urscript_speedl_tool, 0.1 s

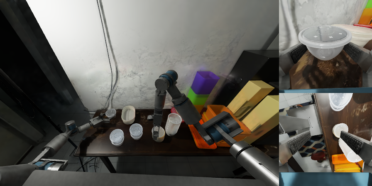R 87 562 330, 0 100 1, 21 -1 98, 89. L -294 756 649, 64 25 72, 75 0 -66, 85. Base. Camera 813, -2 60 80, 100 2 0

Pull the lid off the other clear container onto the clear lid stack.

speedl(in_tool([0.000, 0.000, 0.000, 0.00, 0.00, 0.00]), a=5) # right
rq_move(6) # right
speedl(in_tool([0.069, -0.002, -0.022, 0.02, 0.06, -0.03]), a=5) # left
rq_move(48) # left
set_base([0.000, 0.000, 0.00])
